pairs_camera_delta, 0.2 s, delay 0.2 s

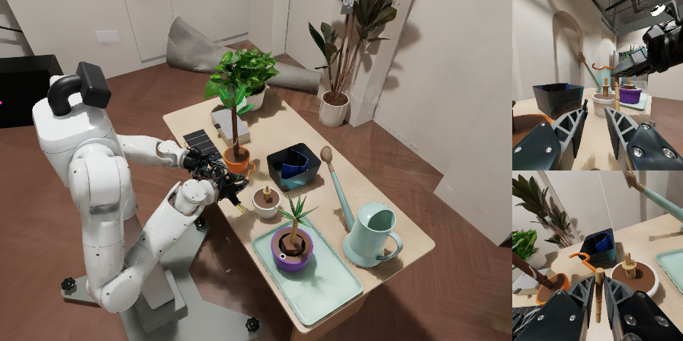R -43 40 1218, 65 -20 73, 51 82 -24, 10. L -127 3 1328, 90 27 -33, -42 66 -62, 26. Camera 1082, 0 -67 -74

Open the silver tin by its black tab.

R: position x=+14 y=+37 z=-36 rotation rx=-1.9 ry=+4.5 rz=+0.1 grip=-10 | L: position x=-27 y=-24 z=+25 rotation rx=-0.7 ry=-3.5 rz=+0.0 grip=-1
